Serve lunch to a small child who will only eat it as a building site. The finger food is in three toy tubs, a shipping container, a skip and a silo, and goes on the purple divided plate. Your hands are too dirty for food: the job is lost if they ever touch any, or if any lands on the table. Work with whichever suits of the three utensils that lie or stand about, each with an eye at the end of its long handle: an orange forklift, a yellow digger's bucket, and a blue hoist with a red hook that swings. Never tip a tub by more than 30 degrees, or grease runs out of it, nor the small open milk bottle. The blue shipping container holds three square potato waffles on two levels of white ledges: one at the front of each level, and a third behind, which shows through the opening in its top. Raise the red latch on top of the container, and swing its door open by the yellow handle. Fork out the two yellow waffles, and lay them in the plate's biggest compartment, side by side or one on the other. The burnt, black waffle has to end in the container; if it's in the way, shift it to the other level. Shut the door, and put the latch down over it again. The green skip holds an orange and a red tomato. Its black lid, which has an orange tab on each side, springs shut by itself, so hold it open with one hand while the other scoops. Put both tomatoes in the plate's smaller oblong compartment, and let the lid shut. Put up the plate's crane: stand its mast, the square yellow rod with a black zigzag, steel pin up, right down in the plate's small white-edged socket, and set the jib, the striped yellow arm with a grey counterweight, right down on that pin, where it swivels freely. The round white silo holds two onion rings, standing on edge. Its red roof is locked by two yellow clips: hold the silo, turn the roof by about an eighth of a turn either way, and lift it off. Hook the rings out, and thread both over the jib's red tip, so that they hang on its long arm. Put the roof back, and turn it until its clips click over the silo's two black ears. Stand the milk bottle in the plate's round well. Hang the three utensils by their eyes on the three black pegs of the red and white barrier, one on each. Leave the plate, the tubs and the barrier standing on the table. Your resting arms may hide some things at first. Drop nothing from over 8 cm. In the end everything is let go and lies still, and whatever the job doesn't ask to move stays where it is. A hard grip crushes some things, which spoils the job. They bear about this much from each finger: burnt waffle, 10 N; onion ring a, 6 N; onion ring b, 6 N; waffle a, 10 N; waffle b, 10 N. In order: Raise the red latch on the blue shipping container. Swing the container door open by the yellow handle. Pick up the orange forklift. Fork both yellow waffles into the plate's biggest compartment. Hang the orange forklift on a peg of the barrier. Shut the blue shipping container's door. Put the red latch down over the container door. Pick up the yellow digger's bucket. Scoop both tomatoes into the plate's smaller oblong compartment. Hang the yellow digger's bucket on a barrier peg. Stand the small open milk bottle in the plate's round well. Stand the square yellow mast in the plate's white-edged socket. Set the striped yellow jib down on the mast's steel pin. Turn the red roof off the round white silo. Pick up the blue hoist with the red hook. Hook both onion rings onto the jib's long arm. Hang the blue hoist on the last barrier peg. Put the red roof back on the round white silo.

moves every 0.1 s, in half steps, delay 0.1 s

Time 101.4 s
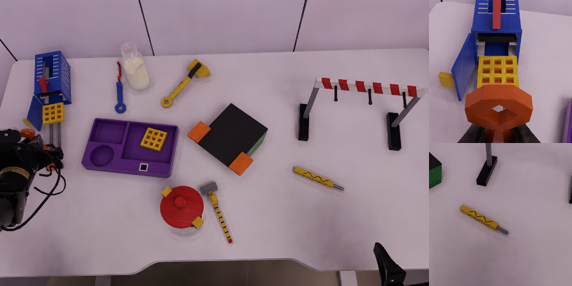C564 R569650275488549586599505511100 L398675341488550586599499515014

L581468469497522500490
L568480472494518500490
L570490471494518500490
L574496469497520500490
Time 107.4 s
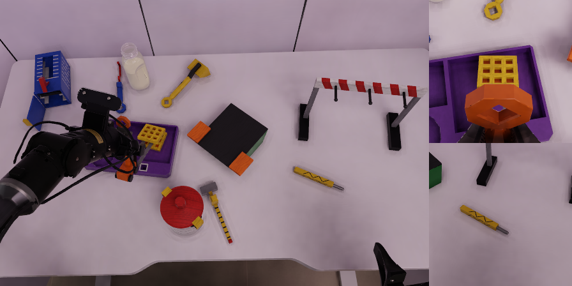C564 R569650275488549586599505511100 L449667340519583553595498469014

L503498513480502507490
L501502502488502505490
L499506496493500504490
L499506496494500502490
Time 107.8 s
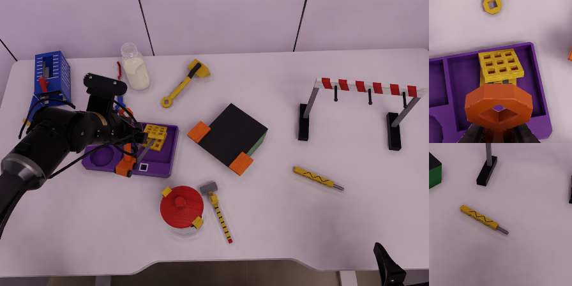C564 R569650275488549586599505511100 L450666342517586548595498468014

L494506484494500502490
L488506468494500502490
L483506456494500502490
L481506451494498502490
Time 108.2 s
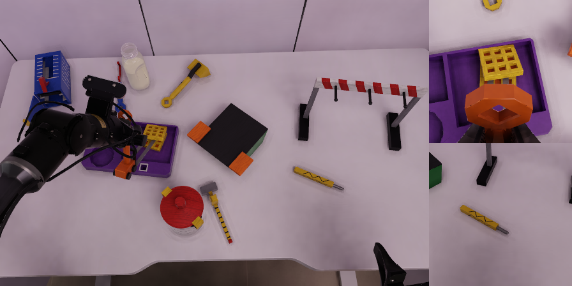C564 R569650275488549586599505511100 L448667338517586547595499468014

L481500448498498501490
L481496448503498500490
L484494461
L483482459513498497490
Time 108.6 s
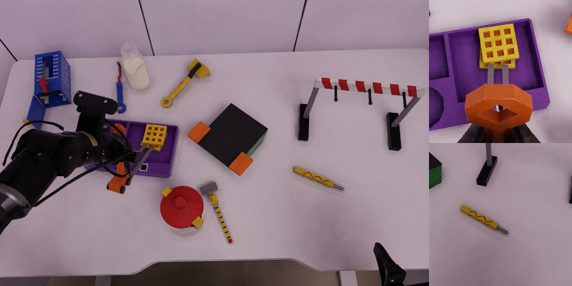C564 R569650275488549586599505511100 L446666331518586549595499468014

L482470452520496493490
L485478462517498495490
L493490483509498498490
L496500495
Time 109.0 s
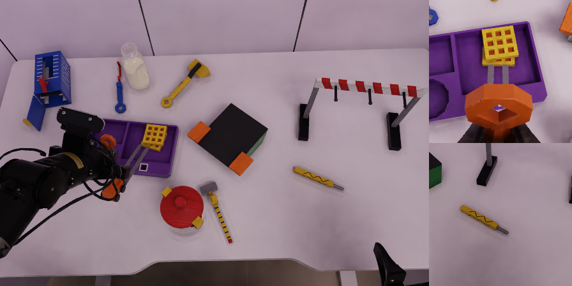C564 R569650275488549586599505511100 L444662326520580557595499469014

L496502498
hold
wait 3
R488498505496490495493 L515492492498510501490
R475494511493480492493 L530482489503522503490
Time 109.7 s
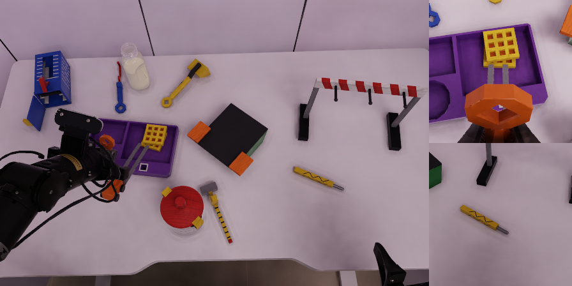C564 R569650275488549586599505511097 L444661326520579557595499469014

R461490519489466488487 L546470486505536503490
R452484524489460488490 L561460484510546502490
R446480526489456488485 L566454482511550501490
R444478528492456488489 L568454480513552502490
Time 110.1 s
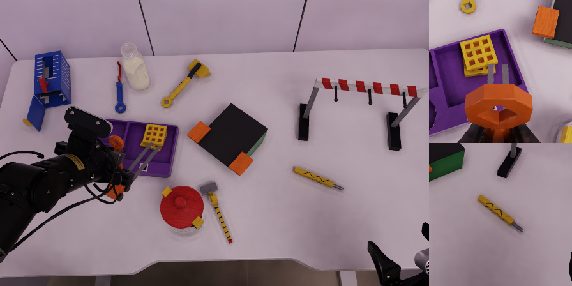C564 R563649278475557578595500531079 L452657324531577556586502450014

R441478530495454488483 L567454479513552502490
R438478530495454488488 L567454479514550501490
R437476531496452490482 L567454479516550500490
R434474531499452490487 L568454478516550500490
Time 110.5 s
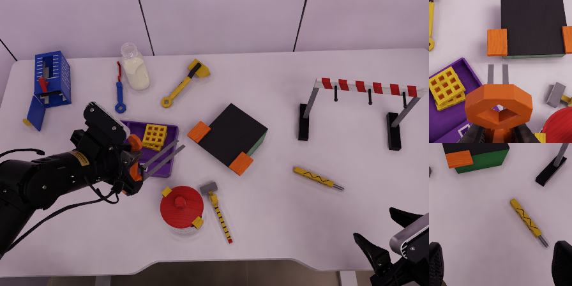C564 R553646282458563565582495557054 L463649320546573551567508426014

R432474535502454493487 L568454478517550501490
R430474535505454493493 L567456476517550498490
R429474538508456493500 L565458477517550498490
R427474538509454495500 L567462479517550498490
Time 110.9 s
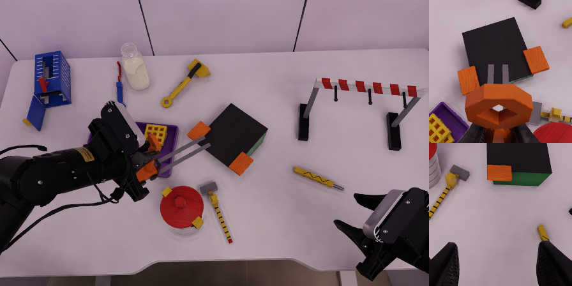C564 R544643287447565555566491575045 L472642318558567546549516414014

R422472539511454498500 L568462478517550498490
R421472540514454498500 L568462478519550497490
R419470541518456500500 L567462476520548496490
R418470543520458501500 L567462476520548496490
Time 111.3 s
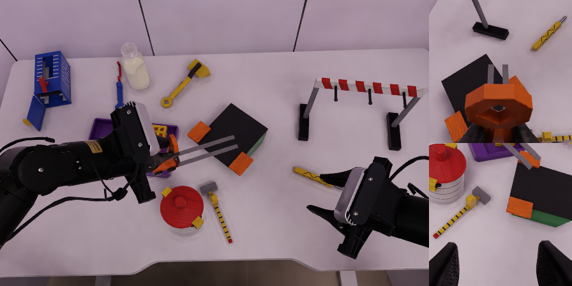C564 R533640294436563543544484588045 L482636315569562537526527407014

R441478530514472504500 L548472482513534497490
R441478530515472505500 L548474482513534494490
R434476531518470505500 L551470479515536492490
R444478528517476504500 L545476482513532494490
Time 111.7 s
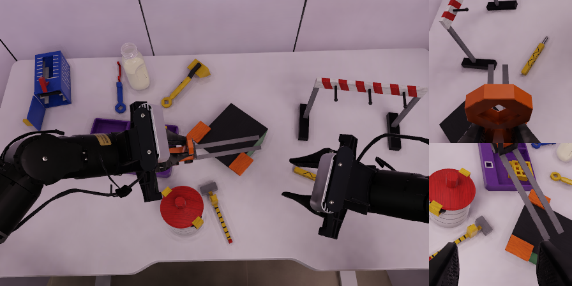C564 R522637300427558536526475593045 L489631313578556529508537407014

R447480528517478504500 L541478483512528495490
R449482526515480505500 L536480484509524495490
R450480525518480505500 L534482484509522495490
R457482521514484504500 L529484485506520495490
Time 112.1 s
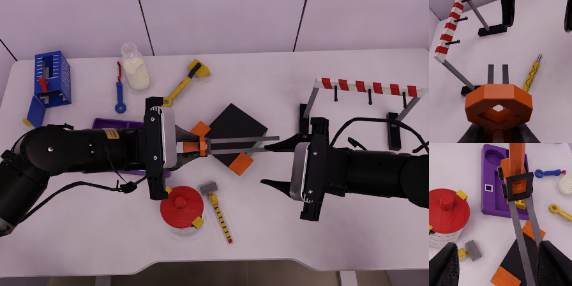C564 R515635304423555532516468593045 L493628311581552525500543410014

R465486520511488504500 L521490487503514497490
R469488516508490503500 L516494488499510498490
R475490514507492505500 L512496489497508500490
R478490511507492505500 L511498491497508500490
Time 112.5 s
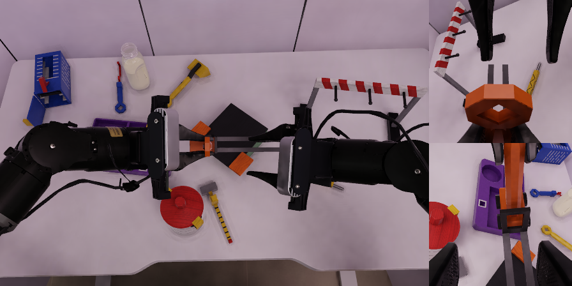C564 R510634307420552530510462592045 L495627311583551523497545411014

R478490511507492505500 L511498491496506498490
R478490511505494503500 L511500491497506500490
R478492511505494503500 L511500491497506500490
R484492509504496502500 L509498492496506498490
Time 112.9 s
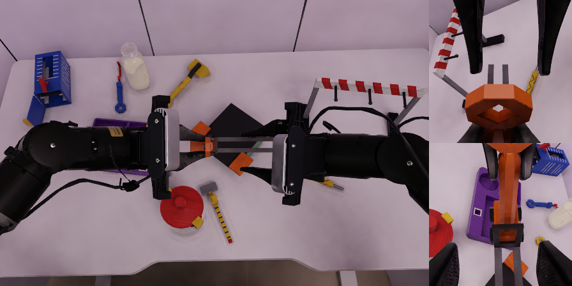C564 R508633308419550529507459591045 L495627311583551523497545411014

R490494506 L510498494496506498490
R493496504 L510500494497506500490
R493498504 L509500492497506500490
R493498504 L509498492499506498490
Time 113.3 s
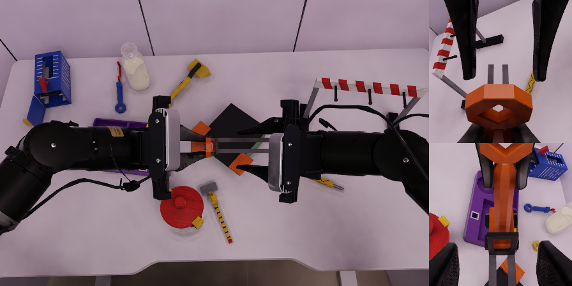C564 R507632308418550529507458591045 L495627311583551522497544410014

R495498504 L509498492
R495498504 L508498493
R495498504 L508498493
R495498504 L508498493
